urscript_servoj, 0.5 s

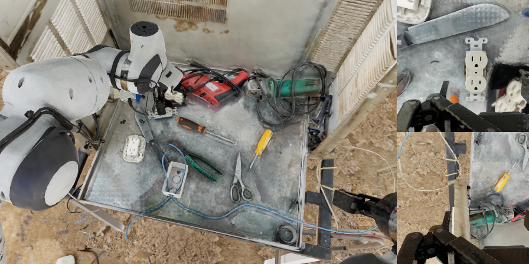R joints -5 -62 -5 -162 -1 127 -11, 348 -351 382, 46 1 -89, -2 100 0, 88. L joints -17 34 6 -101 -6 134 57, 651 179 76, 0 0 -100, 92 40 0, 88. Camera 140 -69 954, 44 10 -89, 22 -98 0
servoj([-0.0806, -1.0883, -0.0903, -2.8216, -0.0179, 2.2117, -0.1852]) # right
rq_move(0) # right
servoj([-0.2944, 0.5973, 0.1120, -1.7562, -0.1006, 2.3427, 0.9942]) # left
rq_move(0) # left

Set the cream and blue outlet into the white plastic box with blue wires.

servoj([-0.2957, 0.6114, 0.1079, -1.7588, -0.0964, 2.3583, 0.9937]) # left
rq_move(116) # left
